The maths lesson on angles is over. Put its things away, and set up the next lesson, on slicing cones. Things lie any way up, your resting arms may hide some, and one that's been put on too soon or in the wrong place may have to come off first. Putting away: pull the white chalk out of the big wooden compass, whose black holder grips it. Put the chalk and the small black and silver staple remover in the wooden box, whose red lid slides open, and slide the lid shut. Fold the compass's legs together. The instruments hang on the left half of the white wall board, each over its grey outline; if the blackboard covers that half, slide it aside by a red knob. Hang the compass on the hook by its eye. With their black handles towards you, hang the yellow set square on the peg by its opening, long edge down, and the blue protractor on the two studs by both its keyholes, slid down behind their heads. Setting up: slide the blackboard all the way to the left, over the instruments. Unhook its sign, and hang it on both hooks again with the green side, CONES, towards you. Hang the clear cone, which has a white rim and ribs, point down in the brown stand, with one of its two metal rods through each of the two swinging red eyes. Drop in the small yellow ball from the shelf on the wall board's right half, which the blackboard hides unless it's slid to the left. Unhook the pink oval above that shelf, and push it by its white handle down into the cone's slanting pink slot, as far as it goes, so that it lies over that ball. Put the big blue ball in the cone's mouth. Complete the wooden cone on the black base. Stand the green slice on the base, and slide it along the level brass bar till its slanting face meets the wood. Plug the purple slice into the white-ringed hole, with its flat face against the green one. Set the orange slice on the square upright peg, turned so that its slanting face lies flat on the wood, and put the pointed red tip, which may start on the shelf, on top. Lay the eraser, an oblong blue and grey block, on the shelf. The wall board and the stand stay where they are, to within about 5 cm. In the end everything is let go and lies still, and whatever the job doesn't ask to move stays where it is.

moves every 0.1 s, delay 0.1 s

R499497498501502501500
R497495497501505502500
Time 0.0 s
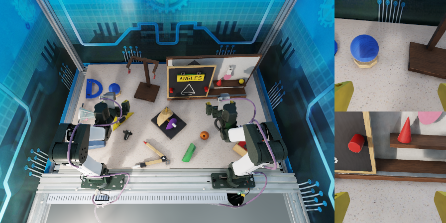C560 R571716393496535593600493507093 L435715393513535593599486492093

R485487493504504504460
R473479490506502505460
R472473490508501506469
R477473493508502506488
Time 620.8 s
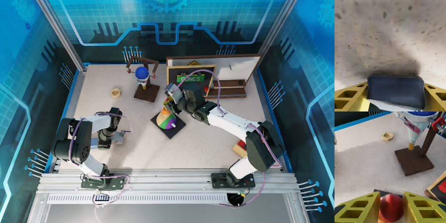C560 R500692377426549546553499585025 L414739340451587491519501402051

hold
hold
hold
hold
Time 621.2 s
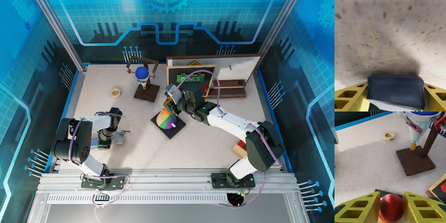C560 R500692376426549546552499585025 L414739340451587491519501402051

R499503499501499501500
R498506498501499502500
R498508497
R498508498
R498506499
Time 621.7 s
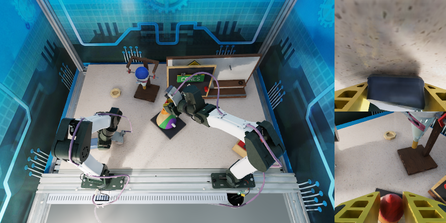C560 R500694375425549545551499586024 L414739340451587491519501402051

R498504500
R499505500500500500500
R499506500
R500506501
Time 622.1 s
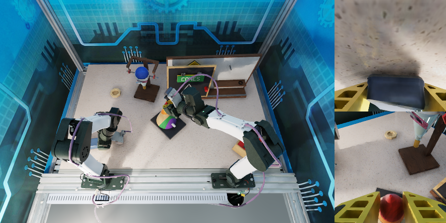C560 R499696375425548545551499586024 L414739340451587491519501402051

R500505501
hold
hold
hold
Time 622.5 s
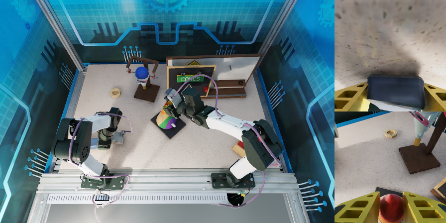C560 R499697375425548545551499586024 L414739340451587491519501402051

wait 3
R499501500
R499503500
R499504500
R499505500
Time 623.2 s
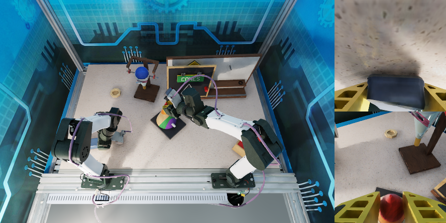C560 R499697375425548545551499586024 L414739340451587491519501402051

R500505500
R499503501
R499502501501500501500
R500505501
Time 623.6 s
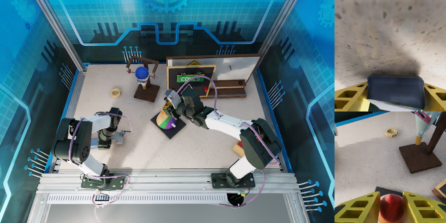C560 R499699375425548545551499586024 L414739340451587491519501402051

R500508500
R501509500
R501508501500500499500
R501508500
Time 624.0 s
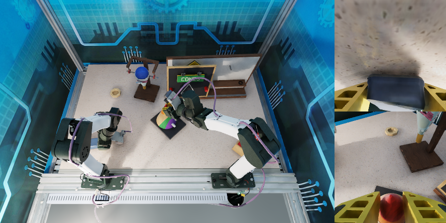C560 R499701375424547545550499586024 L414739340451587491519501402051

R501506500
R501505500
R501505500
R500500500500500500500
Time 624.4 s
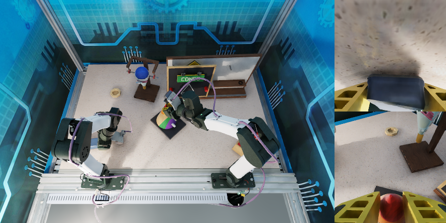C560 R499702375424547545550499586024 L414739340451587491519501402051

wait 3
R500501499500500500522 L499488496497499500500
R500502499499500499522 L498477492495499501500
R507499495499500499513 L500469496498498499500
R513494492498500499500 L503466503502497498500
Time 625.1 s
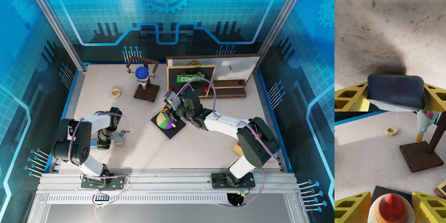C560 R499702375424547545550499586045 L414736339451586489519499402051

R520487487499500500500 L508475503503494494500
R525476485500501502500 L513485500502490490500
R527472481501502505500 L518490500503485487500
R529477478500504506500 L521489504506481484500
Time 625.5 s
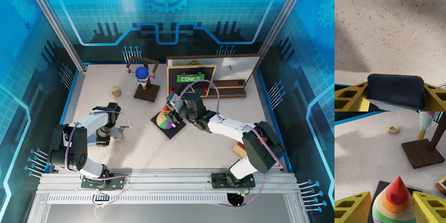C560 R502700371423546544549499587045 L416730341455589491523502403051

R523487480498507507509 L525484512509475481500
R517490485497510509509 L527481518512472479500
R508483490497514515505 L531478521512469477500
R502473492499517522500 L533478522511469475500
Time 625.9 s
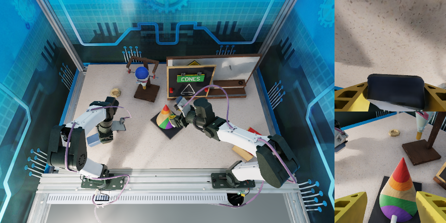C560 R509698364422543546552503585054 L422726345470595492543506410051

R486471483498516528500 L534476522509468473500
R474472476497516532500 L535474523508468472500
R467479474495514530500 L536473524507468471500
R468484479493514528500 L536472525506469470500
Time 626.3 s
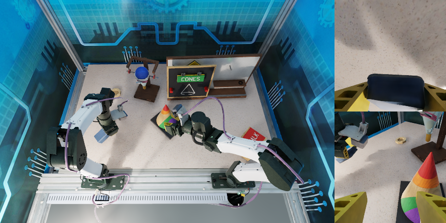C560 R501697352418530549555518581054 L430719353493600498568503427051

R475480495494515525500 L536470526504469469500
R482474505496516524500 L536468527503470468500
R484472510497516522500 L536466529502471467500
R480475510497515521500 L535466529500472466500
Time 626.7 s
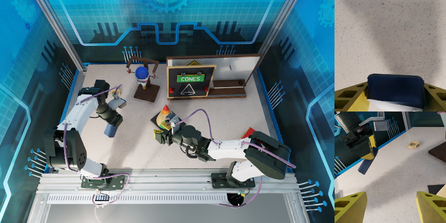C560 R491698345417520552556533576054 L438710360517598507585489448051

R469483511497512517500 L534465529499473465500
R460486513497510515500 L532462530499474464500
R462483520498509513500 L529461529498477465500
R468481525499508511500 L526460531499479466500
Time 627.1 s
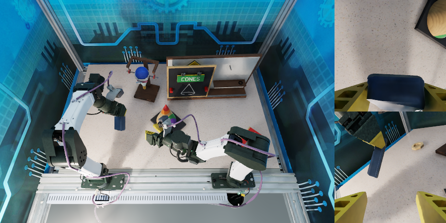C560 R480701344419516556557540572054 L446702366541590514589464472051

R479478526500508510500 L522464529500483470500
R486480524501507508500 L518468525501487473500
R495484519500507507500 L514473523502491479500
R498485516500506506500 L510477522504494483500
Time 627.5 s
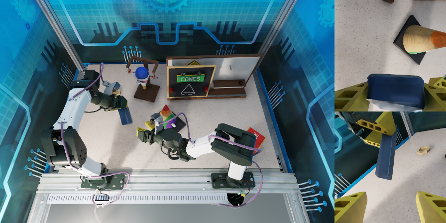C560 R472699347418513556556543571054 L450694370557580519582444489051

R501485515500506505500 L508481520505496488500
R501485515500506505500 L506485518506498490500
R501485514500506505500 L505486517507499492500
R501485514500506505500 L504487517507499493500
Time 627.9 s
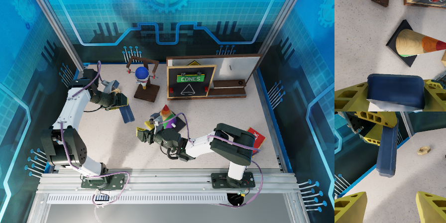C560 R472699347418512557556543571054 L451693371561577520579439494051

R501485514500506505500 L504487517507500493500
R501485514500506505500 L504487517507500493500
R501485514500506505500 L504487517507500493500
R501487512500505504500 L504487517507500493500
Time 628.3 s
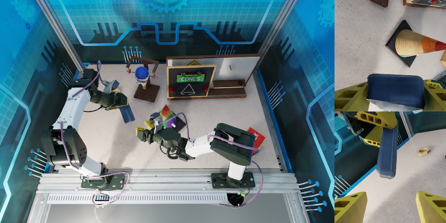C560 R472699348419512557556544570054 L452692371561577520579439494051

R501492508500504503500 L504487517507500493500
R501497504 L504487517507500493500
R501498502 L504487517507500493500
R500498501 L503489515507500494500
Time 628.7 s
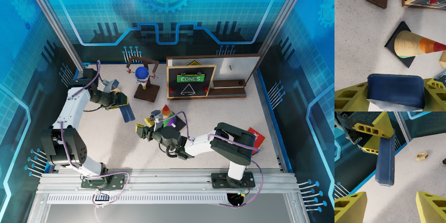C560 R472696350421509560557546568054 L452692371562576520578438494051

R500499501 L503493510505500496500
R500498501 L502496505503500498500
L501498503
L501498501
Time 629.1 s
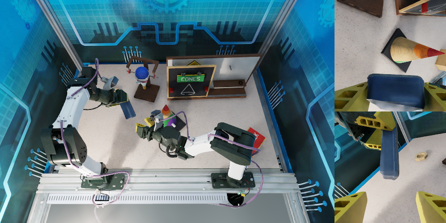C560 R472696351421509561557546568054 L452690375564573524576436491051

L501498501
L501498501
L501498501
L501498501
L501498501
L501498501
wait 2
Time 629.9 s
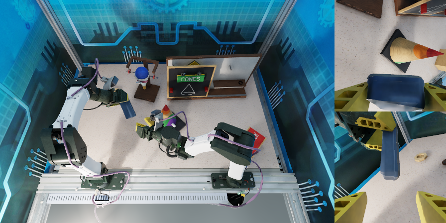C560 R472696351421509561558546568054 L452690375565572525576435491051

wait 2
R495500504
R489500508
R483501513501501500500
R482505514
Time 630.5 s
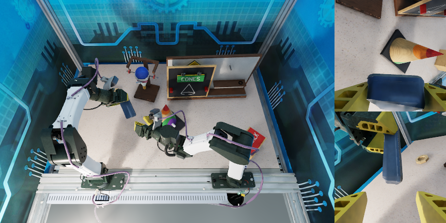C560 R470694352421507561557546568054 L452689375565572525576435491051

R484507512501500499500
R488507510
R491506508
R492505506
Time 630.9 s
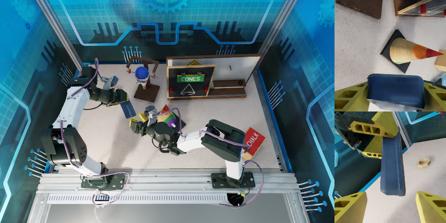C560 R464695357422506563558547567054 L452689375565572525576435491051

R491504504501499499500
R492506503
R492507503
R493506504
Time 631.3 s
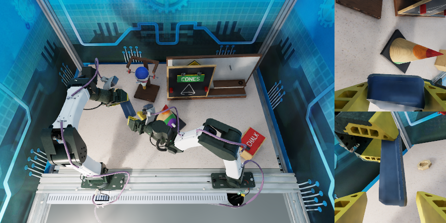C560 R462695359423505563558547567054 L452689375565572525576435491051

R494505504
R495505502
R497507499500498498500
R497508498500498497500
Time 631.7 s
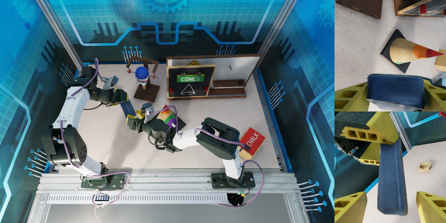C560 R461694360423504564558547567054 L452689375565572525576435491051

R497508497500498497500
R498507498500498497500
R498507497500498498500
R498507497500498497500
R498507497500498497500
R498507497500498497500
R498507497500498497500
R498507498500498497500
R498507497500498498500
R498507498
R498506498
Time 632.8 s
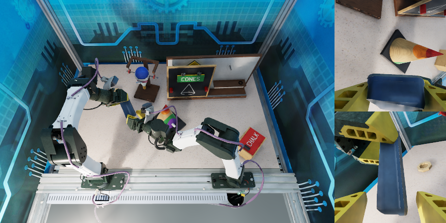C560 R461695360423504564558547566054 L452689375565572525576435491051

R499505498
R499503498
R499503498
R499503498
R499503498
R499504498
R499503498
R499503498
R499503498
R499503498
R499503499
R499503499501499498492
R499503499501499498492
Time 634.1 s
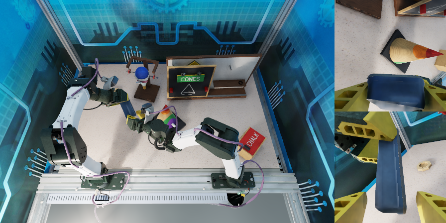C560 R461695360423505564558547566053 L452689375565572525576435491051

R499502498500499499484
R499502498500499499484
R499502499500499499484
R500502499500499499484
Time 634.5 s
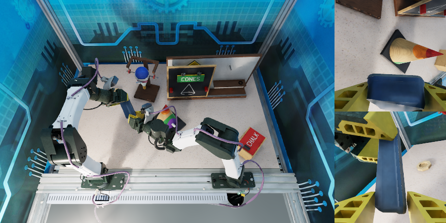C560 R460695360423505563558546567032 L452689375565572525576435491051

R500503500500500499484
R500503499500500499484
R500503499500500499492
R500503500500500499492
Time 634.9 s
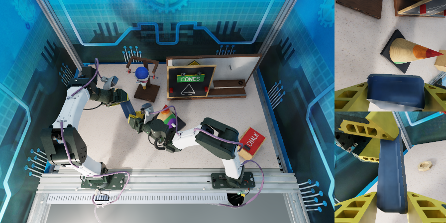C560 R460695360423504563558546567029 L452689375565572525576435491051

R501503500500500499492
R501503500
R500503500
R500503500
R500503500
R500503500
R500503500
R500503499
R500503500
R500503499
R500503499
R500503499
R500503500
R500503500
R500503500
R500503500
R500503500
R500503500
R500502499
R500502499
R500503499
R500503500
R501502500
R500502499
R500502499
R500502499 L500501498499501499525
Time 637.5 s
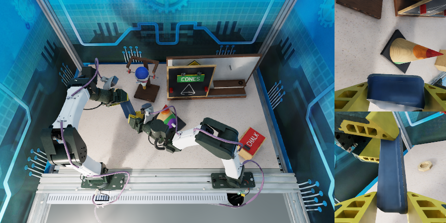C560 R460695360423504563558546567029 L452689375565572525576435491051

R501502500 L501501496498501499525
R501502499 L498499488495502499515
R501499499 L495496481493503499500
R500498499 L487488481494503500500
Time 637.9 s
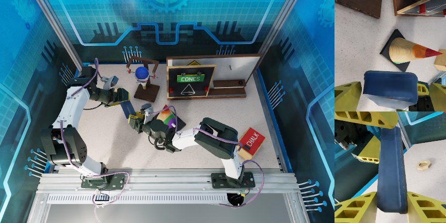C560 R460696360423505563558545567029 L452689375565572525575435490075

R501498499 L480481483497502500500
R501497500 L475475489500501500500
R502495500499501502490 L474475492501500500500
R512489502499505505490 L480482493
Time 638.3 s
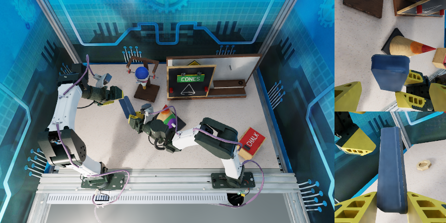C560 R460696360423505563558545567029 L446681373564572526576436490075

R523482503499508508490 L486491493498501499500
R540474505498513513490 L494502493495502499500
R553461506498517518490 L497507494494502498500
R565445508499520525490 L499509496494502498500
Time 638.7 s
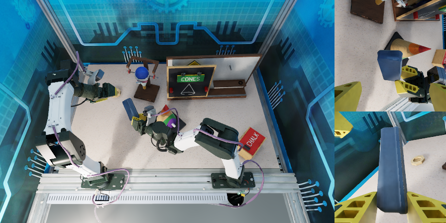C560 R465701360426509566562545564029 L441675372564571529577437488075

R573437510500522530490 L499509498495501498500
R581441512499525532490 L498510499495501499500
R584449513498526532490 L498510500495501499500
R586455513498526533490 L498509500495501499500
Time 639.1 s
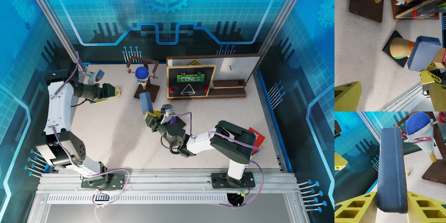C560 R482691362436500577564555553029 L441674371564571529576437488075

R587460514498526533490 L498510500495500499500
R588467515498527533490 L498510500495500499500
R588473515499527534490 L498511500495500499500
R587481516499526534490 L498511500495500498500
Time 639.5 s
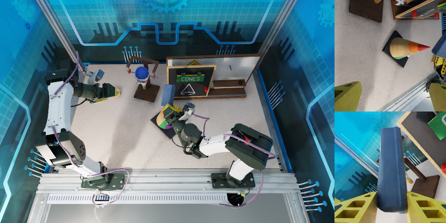C560 R508683368461490592561572534029 L441674371564571529576437487075

R586487516499526533490 L498511500495500498500
R584493517499525533490 L498511500495500498500
R581497518500525533490 L498511500495500499500
R578505519500525533490 L498511500495500499500
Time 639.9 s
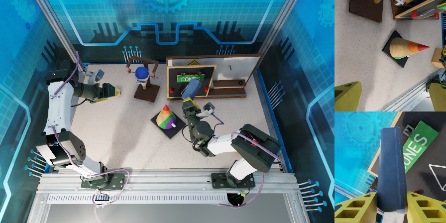C560 R532683377491488599549586515029 L441674371564571529576437487075

R575512520501524532490 L498511500495501499500
R571524521499524528490 L499511500495501499500
R567535523496524525490 L499510499495500499500
R561534523498522524490 L499509499495500499500
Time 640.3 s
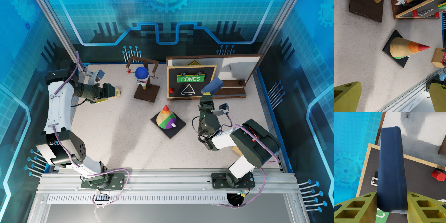C560 R554689386520492598529596502029 L441675371564571528576436488075

R556530524500521523490 L499509499495500499500
R544522522502518520490 L499509499495500499500
R535517518503515517490 L499509499495500499500
R524512513503511513490 L499509499495500499500
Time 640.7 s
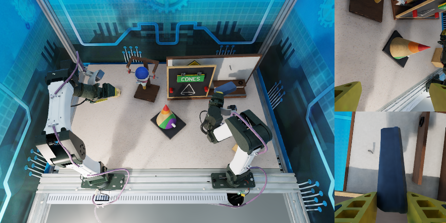C560 R570699394539500592513599494029 L441675372564571528576436488075

R519509510502509510490 L499508499496500499500
R514508515501507508490 L499505498
R512507522501506506490 L500503498
R508506522501505504490 L500502498
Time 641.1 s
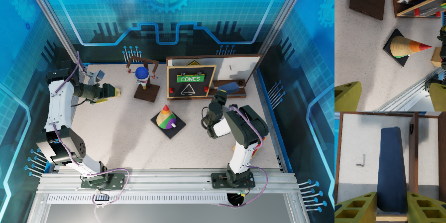C560 R575703399546503589504600494029 L441676372565572526576436490075

R506505517501504503490 L500502498
R503502508501502503490 L500502498
R503499503501502503490 L500502498
R503498501501502503490 L500502499
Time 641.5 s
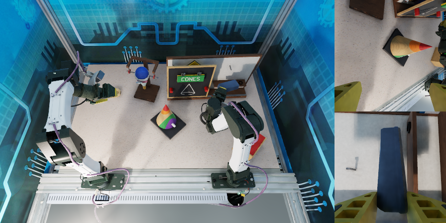C560 R577705405549504587502600494029 L441676372565572526576435490075

R503498501501502503490 L500502499
R503497501501502503490 L501502499
R503498500501502502490 L501502499
R503498500 L501502499
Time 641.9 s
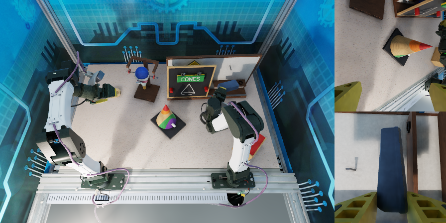C560 R577705406549504587502600494029 L441676371565572526576436490075

R503497500 L501502499
R503497500501502502490 L501502499
R503497500501502502490 L501502499
R503497500501502502490 L500502499
R503497500501502502490 L500502499
R503497500501502502490
R503497500
R503497499
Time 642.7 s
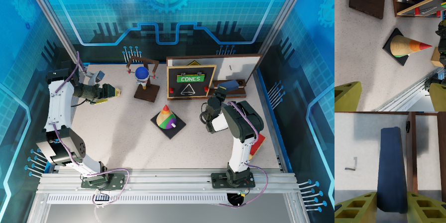C560 R577706406549504587502600494029 L441676371565572526576435490075

R503497499
R502496499
R502496499
R502496499
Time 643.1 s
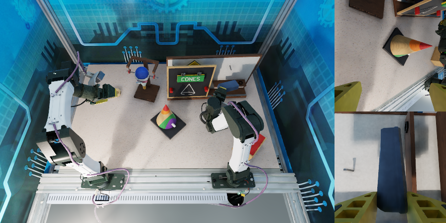C560 R577706406549505587501600494029 L441677371565572525576435490075

R502496499
R502496499
R502496499
R502496499
R501496499
R501496499
R501496499
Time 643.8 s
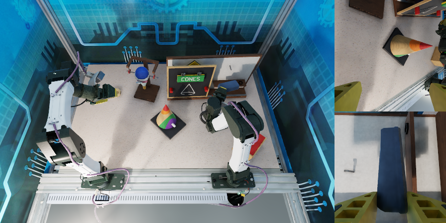C560 R577706406550505586501600494029 L441677371565572525576435490075

R500496499
R500496499
R500496499
R500496499
R500496500
R500496500
R500497500
R500497500
R500497500
R500496500
R500496500
R500497500
R500497500
R500496500
R504499502501504501490
R507502504502508502490
R507507511502510502490
R505516515500511501490
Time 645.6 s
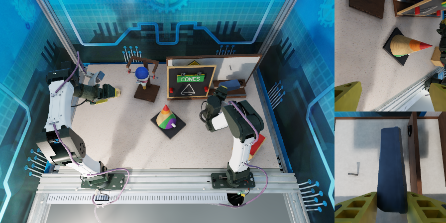C560 R578704407554503584499600497029 L441677371565572525576435490075

R504522513498509500490
R503521511497507500490
R503518509497505500490
R502516508497503500490
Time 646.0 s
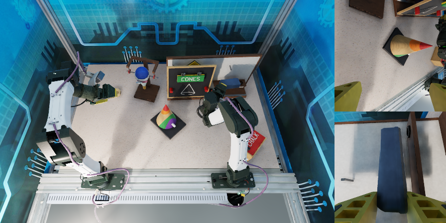C560 R579706412561502579497600500029 L441677371565572525576435490075

R501517508496502499490
R501519507495501498490
R500518506495500498490
R500518507495500498490
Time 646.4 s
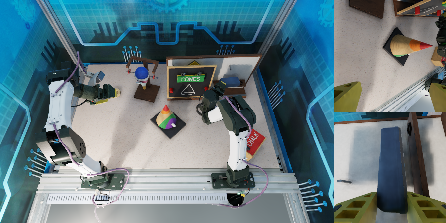C560 R579706415562502578496600501029 L441677371565572525575435490075

R500517508495500498490
R500517507496500499490
R500517505495500498490
R500517504495499498490
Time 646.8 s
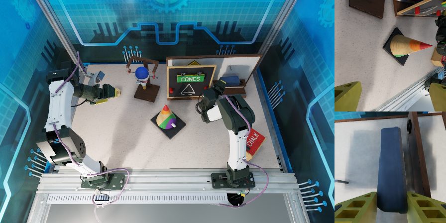C560 R579706417563501578496600502029 L441677371565572525575435490075

R500517503495499498490
R500517503495499498490
R499517502495499498490
R498516502495499498490
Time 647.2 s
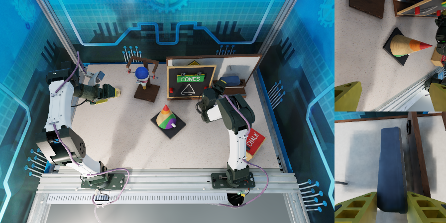C560 R579706417563501577496600502029 L441677371565572525575435490075

R498516502495499498490
R498516502495499498490
R498516502495499498490
R499516501495499498490
R499517501495499498490
R499514501496499499490
R499511501497499499490
R499510501497499499490
